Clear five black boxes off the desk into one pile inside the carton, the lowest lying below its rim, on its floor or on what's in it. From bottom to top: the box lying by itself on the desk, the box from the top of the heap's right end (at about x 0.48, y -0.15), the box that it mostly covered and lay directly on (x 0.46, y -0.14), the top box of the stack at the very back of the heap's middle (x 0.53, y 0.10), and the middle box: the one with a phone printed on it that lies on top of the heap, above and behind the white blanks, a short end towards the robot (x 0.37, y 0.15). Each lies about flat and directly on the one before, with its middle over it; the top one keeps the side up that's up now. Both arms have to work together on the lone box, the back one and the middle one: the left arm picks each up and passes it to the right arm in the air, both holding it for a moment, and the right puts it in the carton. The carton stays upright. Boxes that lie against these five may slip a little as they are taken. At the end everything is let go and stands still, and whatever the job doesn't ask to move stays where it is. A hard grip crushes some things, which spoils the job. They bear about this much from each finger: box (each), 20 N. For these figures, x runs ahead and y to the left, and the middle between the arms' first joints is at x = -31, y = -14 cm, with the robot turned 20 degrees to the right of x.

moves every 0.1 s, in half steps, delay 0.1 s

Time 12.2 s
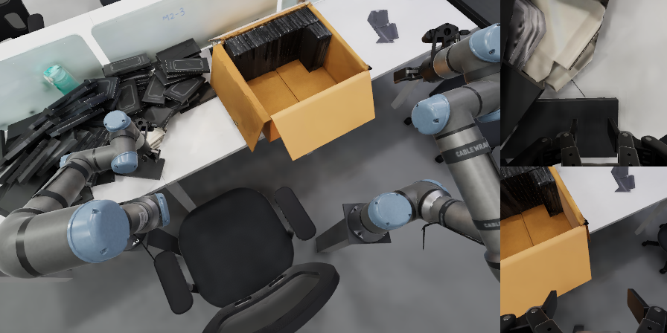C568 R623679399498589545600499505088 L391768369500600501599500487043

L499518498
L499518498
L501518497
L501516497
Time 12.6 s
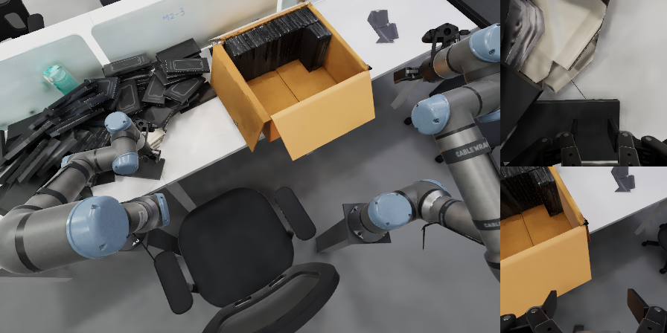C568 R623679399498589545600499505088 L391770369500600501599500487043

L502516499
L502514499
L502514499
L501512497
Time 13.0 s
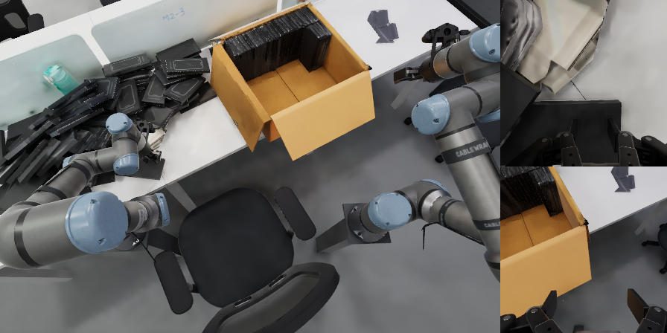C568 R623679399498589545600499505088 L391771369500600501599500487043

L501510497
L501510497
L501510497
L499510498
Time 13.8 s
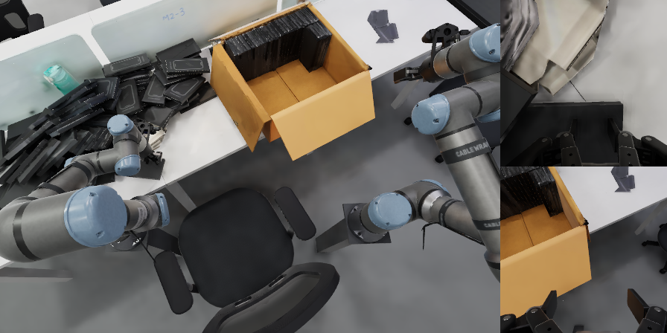C568 R623679399498589545600499505088 L391773369500600501599500487043

L501510497
L501508497
L501506497
L500504500
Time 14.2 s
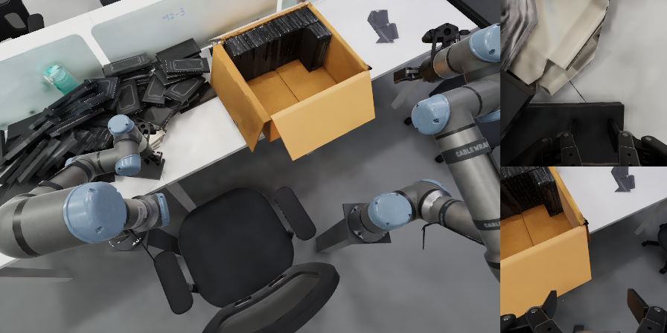C568 R623679399498589545600499505088 L391774369500600500599500488043

hold
hold
hold
hold
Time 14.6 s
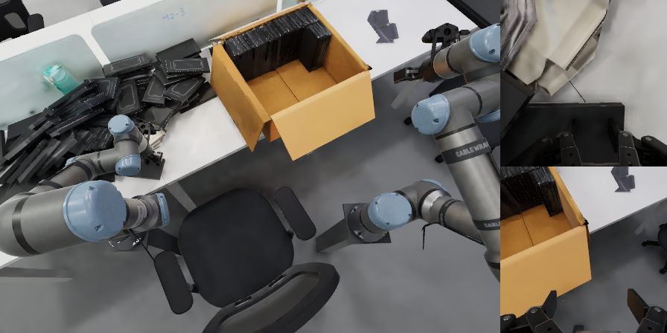C568 R623679399498589545600499505088 L391775369500600500599500488043

hold
L500500500
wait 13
L505500498
L509500496
L520500491
L529502487
L538502483
L543502479
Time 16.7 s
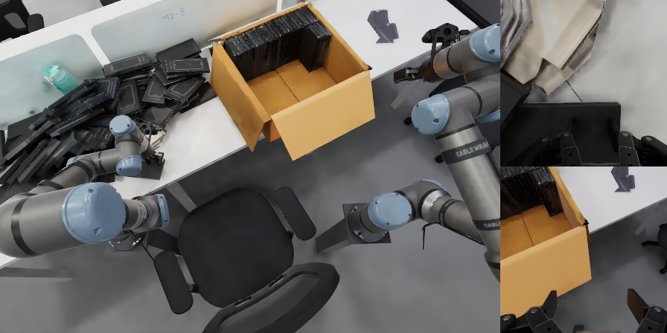C568 R623679399498589545600499505088 L393774368500600500599500488043

L547502477
L549502477
L549502477
L549502477
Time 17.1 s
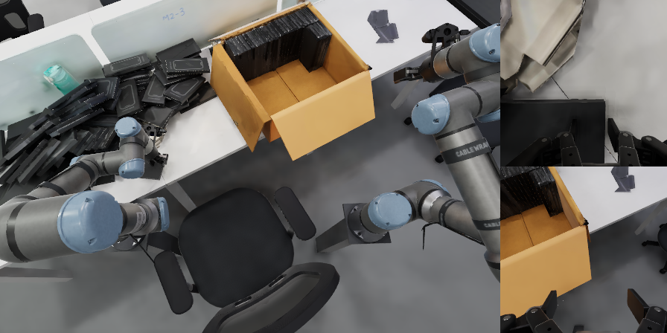C568 R623679399498589545600499505088 L399774366500600500599500488043

L538502481
L536502482
L534502483
L530502485
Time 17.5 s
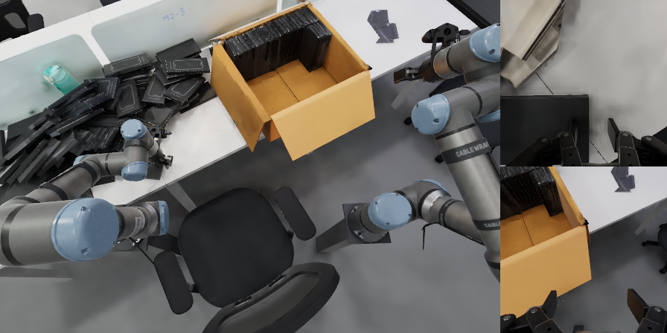C568 R623679399498589545600499505088 L403774364500600500599500488043

L530502485
L529502485
L527502486
L523502488
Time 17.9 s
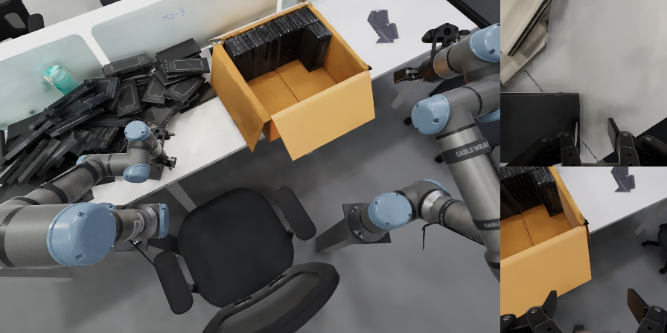C568 R623679399498589545600499505088 L407774363500600500599500488043

L521502489
L519502489
L520502491
L518502492
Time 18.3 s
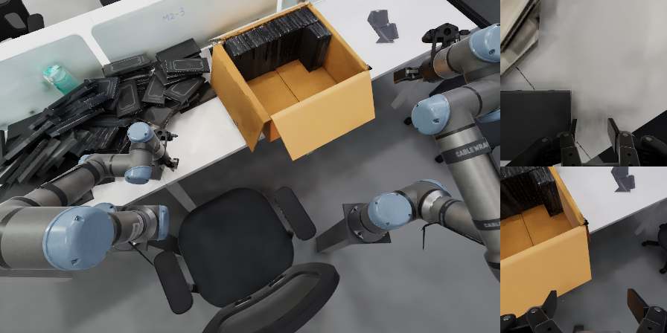C568 R623679399498589545600499505088 L409775361500600500599500488043

L516502493
L515502494
L512502497
L510504498
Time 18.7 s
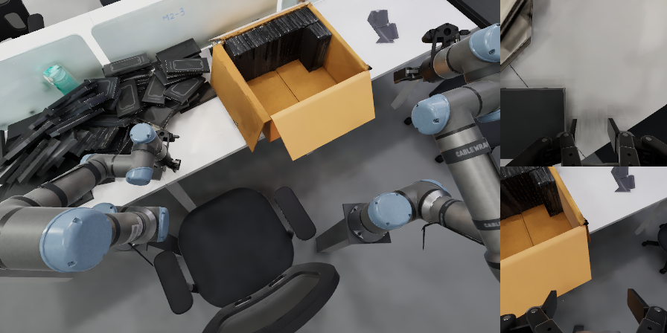C568 R623679399498589545600499505088 L411775361500600500599500488043

L510504498
L510504498
L509504496
L509504496
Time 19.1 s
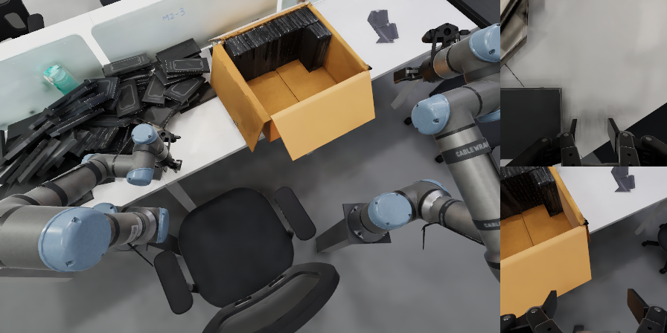C568 R623679399498589545600499505088 L412775360500600500599500488043

L509502496
L509502496
L509502496
L509504496
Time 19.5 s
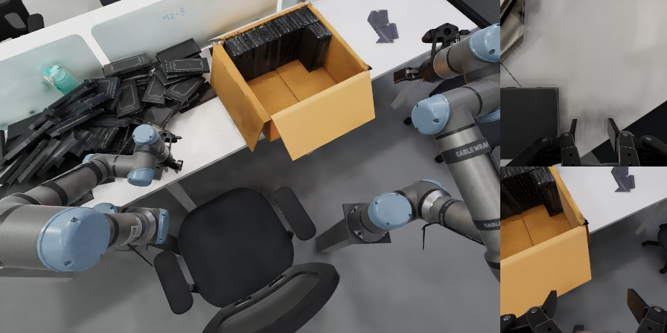C568 R623679399498589545600499505088 L413775360500600500599500488043

L507504497
L507506497
L507506497
L505506498
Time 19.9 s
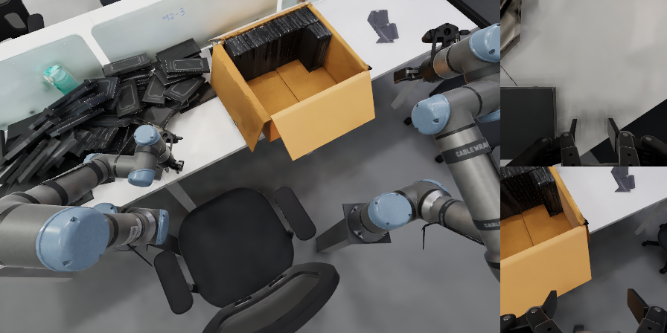C568 R623679399498589545600499505088 L414776360500600500599500488043

L505504496
L503504497
L501502497
L500500500
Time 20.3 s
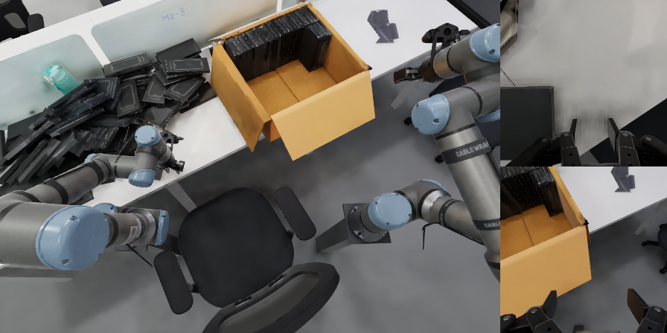C568 R623679399498589545600499505088 L414776359500600499599500488043

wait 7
L498482501506486504492
L496462502512470508492
L492452506517456514485
L490446507520448515485
L484456513522446516485
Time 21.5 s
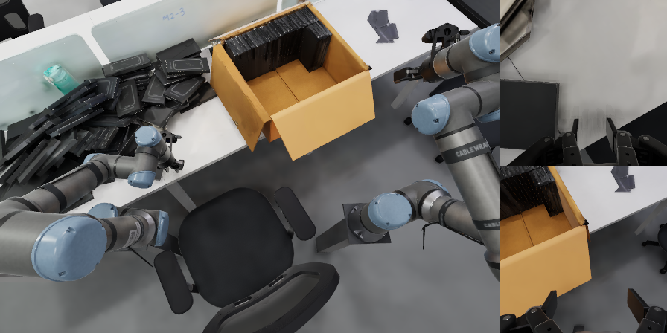C568 R623679399498589545600499505088 L413772360496600504600504501034

L480466515522444516489
L476478519522444516488
L472484525525442517492
L470488526525440517490
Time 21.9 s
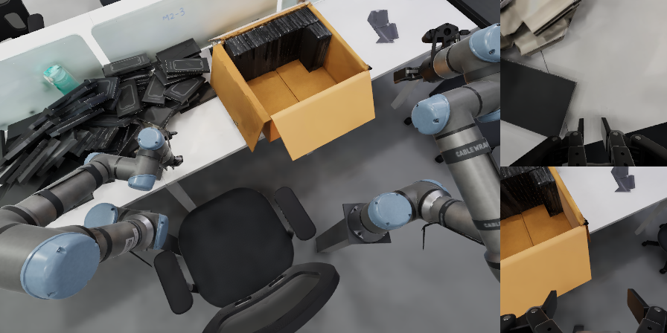C568 R623679399498589545600499505088 L411768362487599511596510525023

L468492527525440517492
L468494527525440517489
L468494527525440517492
L466494528525440517489
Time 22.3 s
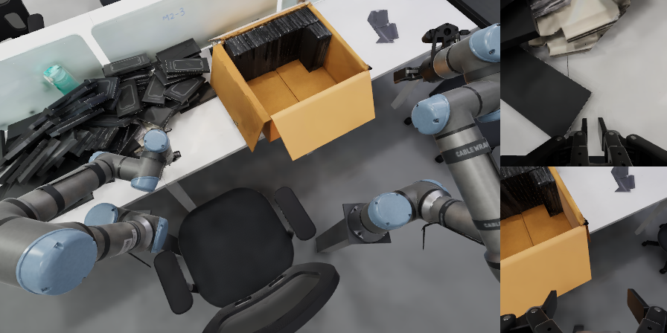C568 R623679399498589545600499505088 L407767365476596516586513549015

L466494528525438517491
L464496529523440518490
L462498528523442518493
L468500523519454514495
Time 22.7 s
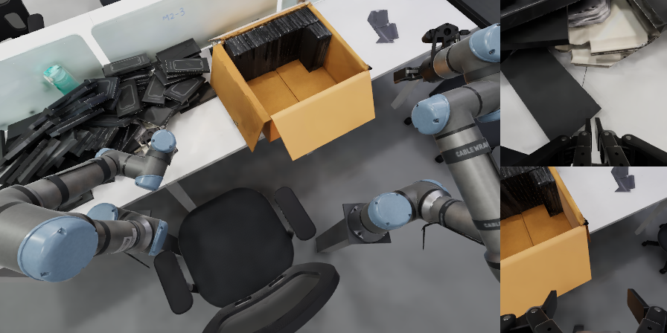C568 R623679399498589545600499505088 L403767368465592518570513571006

L468502521516458513500
L466504521516460513500
L469504520514466511500
L468506521513466510500
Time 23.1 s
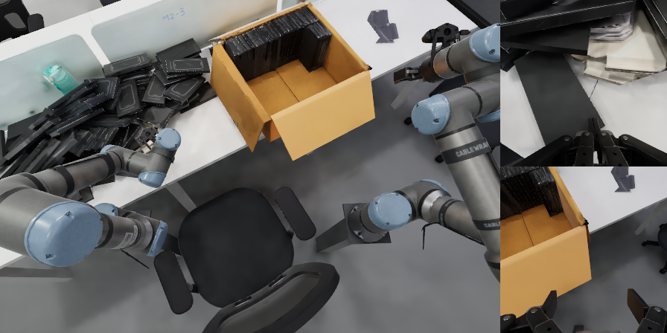C568 R623679399498589545600499505088 L399767371457589517555511583003

L465506520513468510500
L467506519512472508490
L466506517512474508497
L468506516510476509497
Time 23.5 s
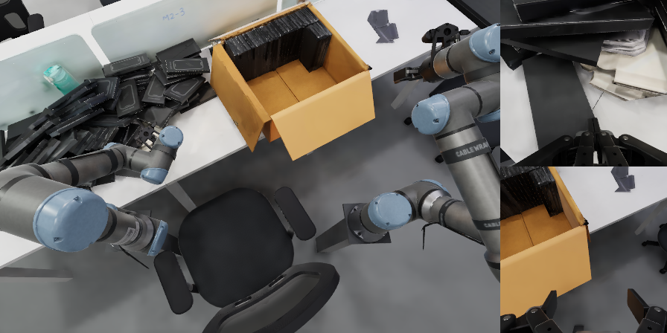C568 R623679399498589545600499505088 L395768373451586516544509589003

L470506515509478507497
L473506514509480507500
L475506513509480505500
L479506511507482506500
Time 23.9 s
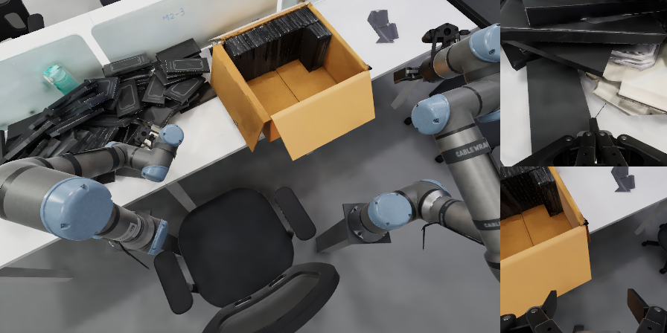C568 R623679399498589545600499505088 L391769375448584514535506593000

L481506511506484504500
L481504511506486504500
L482504510506486504500
L484504509506488504500
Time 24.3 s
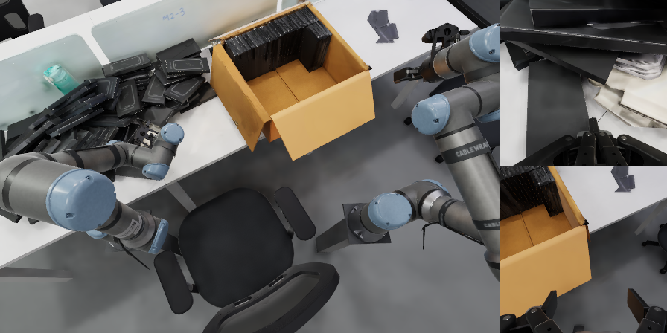C568 R623679399498589545600499505088 L389769376445583513529504596000

L488504507503490503500
L487502506503490503500
L489502505503492503500
L489502505503492503500
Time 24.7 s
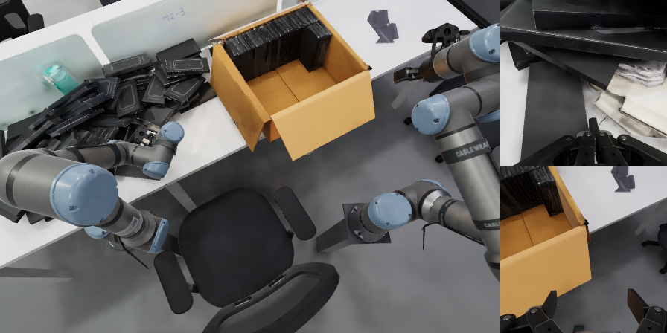C568 R623679399498589545600499505088 L387770377444582512525503597000

L491502504503494503500
L491502504503494503500
L493502503503494501500
L493502503503494501500
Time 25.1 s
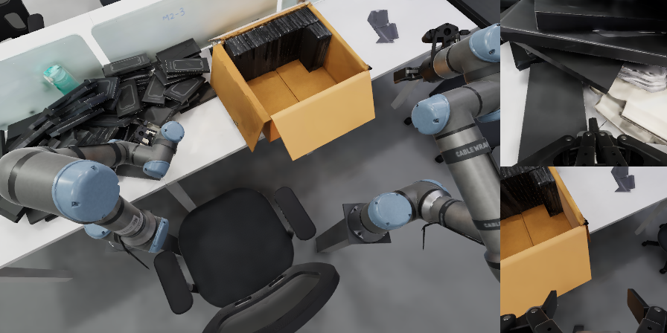C568 R623679399498589545600499505088 L386770378442581511522502597000

L493502503503494501500
L493502505503494501500
L493502505503494503500
L492502506503494503500
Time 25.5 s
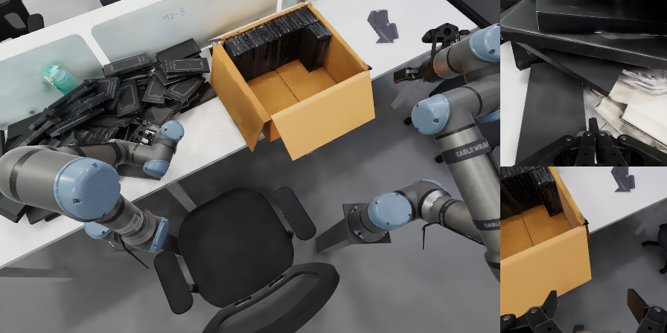C568 R623679399498589545600499505088 L385770378442581511520502598000

L491502504503494503500
L491502504503494501500
L493502503
L495500502
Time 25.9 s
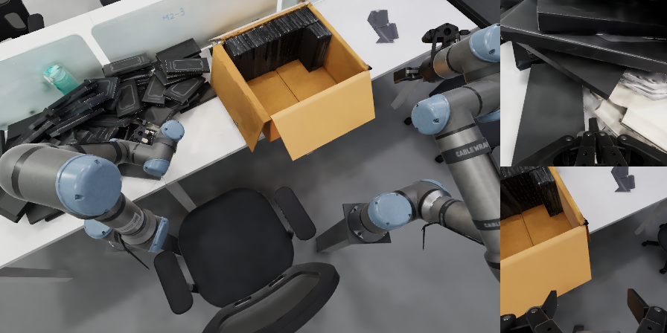C568 R623679399498589545600499505088 L384770379441580510518501598000

hold
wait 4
L496506502
L490512502
L488520503
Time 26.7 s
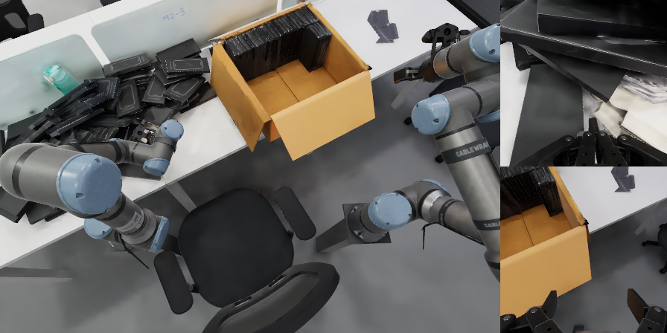C568 R623679399498589545600499505088 L384770379441580510517500599000

L486524502
L487524501
L500500500
hold
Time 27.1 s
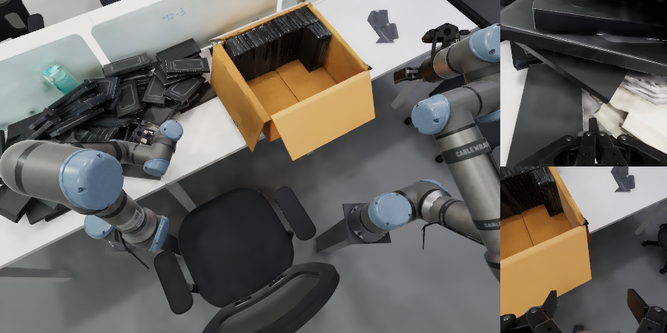C568 R623679399498589545600499505088 L383772379441580510517500599000

L507490495
L508488492
L508488492
L505490496
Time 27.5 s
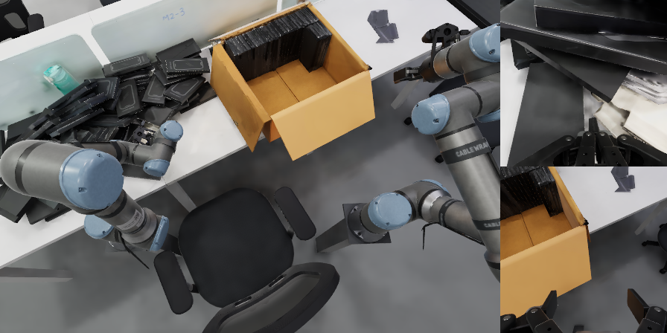C568 R623679399498589545600499505088 L383772379441580510516500599000

L504494498
hold
hold
hold
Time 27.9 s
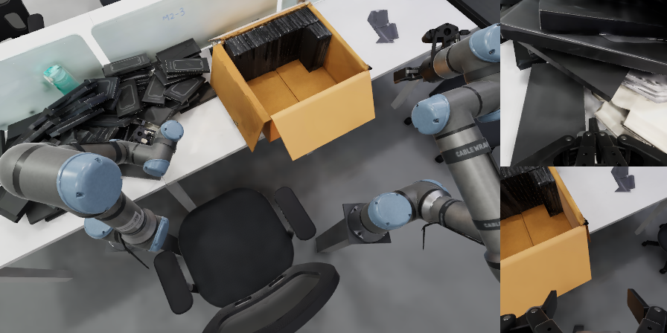C568 R623679399498589545600499505088 L384771378441580510517500599000

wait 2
L500500500
L503500501
L505500502
L505500502
L508500503
L507500501
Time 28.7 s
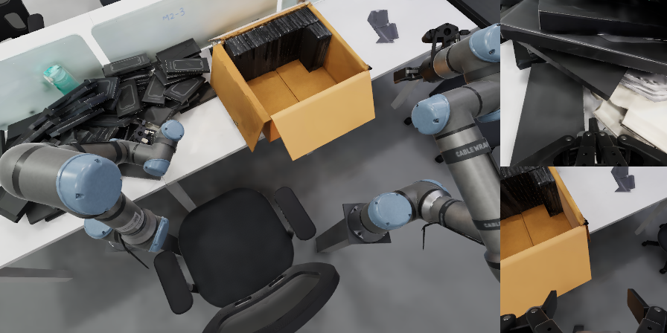C568 R623679399498589545600499505088 L384770379441580510517500599000

L507502501
L507502501
L507502501
L507502501
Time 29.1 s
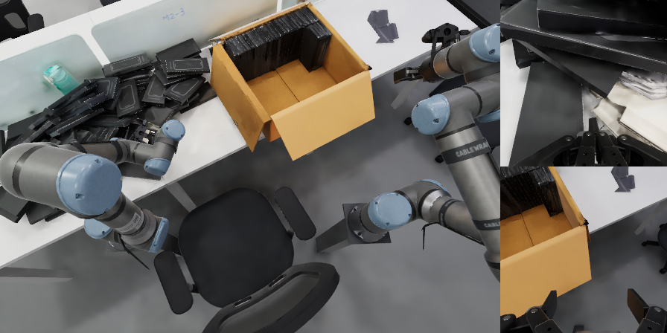C568 R623679399498589545600499505088 L385770379441580510517500599000

L507500501
L508500503
L508500503
L508502503
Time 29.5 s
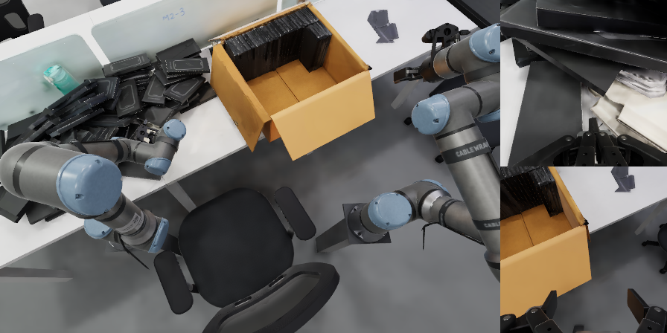C568 R623679399498589545600499505088 L386770379441580510517500599000

L507502501
L507502501
L504504500
L504504500
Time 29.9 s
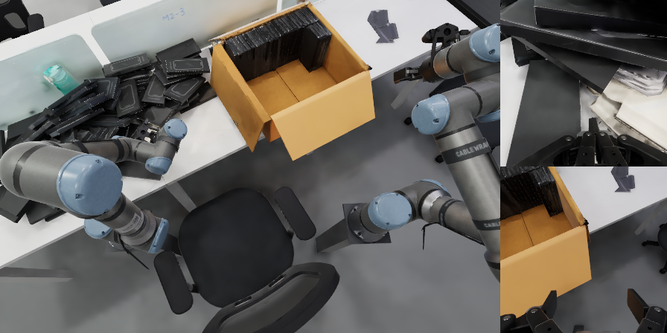C568 R623679399498589545600499505088 L387770380441580510517500599000

L504504500
L504506500
L502508499
L502510499
